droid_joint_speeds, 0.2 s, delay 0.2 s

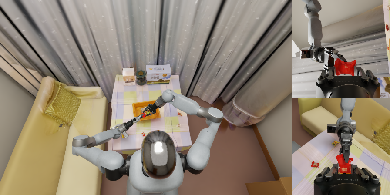R joints 9 55 -56 88 26 -2 -61, 447 47 218, -15 67 -73, 81 50 29, 32. L joints 23 -36 70 -85 47 3 -64, 449 49 214, 41 -86 29, 34 -15 -93, 50. Camera -125 44 1415, 53 -2 -85, -5 -100 -1

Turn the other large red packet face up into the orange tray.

[0.01, 0.00, -0.01, 0.00, 0.01, 0.00, 0.00, 0.87, 0.00, 0.01, 0.00, -0.02, 0.00, 0.01, 0.02, 0.31]
